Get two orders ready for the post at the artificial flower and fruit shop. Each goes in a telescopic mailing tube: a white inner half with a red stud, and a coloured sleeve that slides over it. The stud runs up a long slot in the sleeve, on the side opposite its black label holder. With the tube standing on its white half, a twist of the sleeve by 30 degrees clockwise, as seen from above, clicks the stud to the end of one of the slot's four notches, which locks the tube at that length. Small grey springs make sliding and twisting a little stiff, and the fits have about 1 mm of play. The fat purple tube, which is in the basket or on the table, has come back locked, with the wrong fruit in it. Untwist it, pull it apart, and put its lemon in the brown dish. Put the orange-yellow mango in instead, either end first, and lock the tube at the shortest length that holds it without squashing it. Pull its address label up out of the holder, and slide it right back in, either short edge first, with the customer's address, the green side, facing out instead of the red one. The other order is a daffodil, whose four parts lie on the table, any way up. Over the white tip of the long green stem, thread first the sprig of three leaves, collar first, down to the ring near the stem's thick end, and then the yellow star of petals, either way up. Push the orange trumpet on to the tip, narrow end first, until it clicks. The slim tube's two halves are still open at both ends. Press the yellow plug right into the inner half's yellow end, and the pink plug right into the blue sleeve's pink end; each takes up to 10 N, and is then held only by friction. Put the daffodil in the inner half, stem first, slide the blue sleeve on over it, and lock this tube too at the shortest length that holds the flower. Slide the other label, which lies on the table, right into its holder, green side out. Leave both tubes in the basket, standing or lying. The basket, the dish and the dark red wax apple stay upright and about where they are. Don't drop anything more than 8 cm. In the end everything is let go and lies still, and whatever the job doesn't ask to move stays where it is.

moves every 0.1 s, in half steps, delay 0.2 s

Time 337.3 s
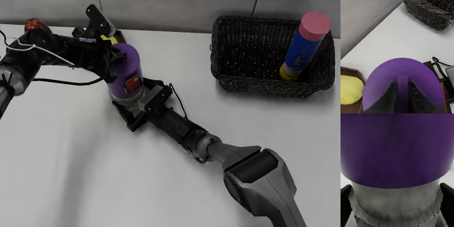C565 R469732370425513565566501575089 L470693370559572537554499416010

L501502494502536502491
L501500492502538502491
L501502492502538502491
L499502492502532502491
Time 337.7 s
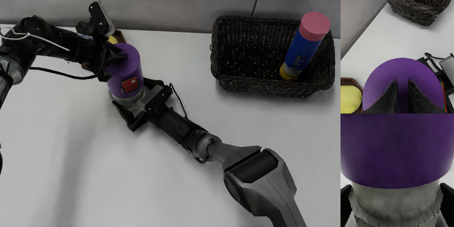C565 R469732370425513565566501575089 L470693370565572526538499408010

L499502492502528502491
L499502492502520500491
L499502492502514500491
L499502492504514502491
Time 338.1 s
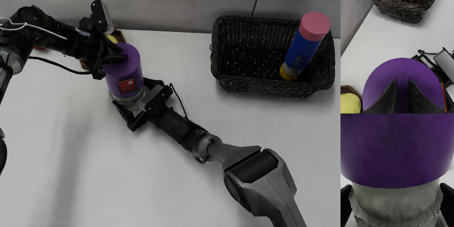C565 R469732370425513565566502575089 L471693370567572518528498404010

L499502492504514502491
L499502492504512502491
L499502490504512502491
L499502490504512502491
